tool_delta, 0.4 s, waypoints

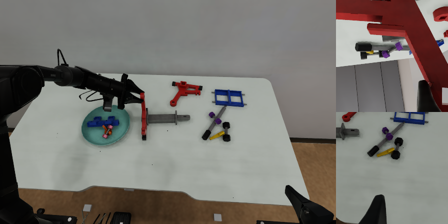R 280 353 70, -4 63 78, 100 -2 7, 99. L -107 523 443, 83 56 9, -2 -13 99, 32. Camera 658, 0 82 58, 100 0 0

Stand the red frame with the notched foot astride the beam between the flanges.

R500500500 L510496506500499499468
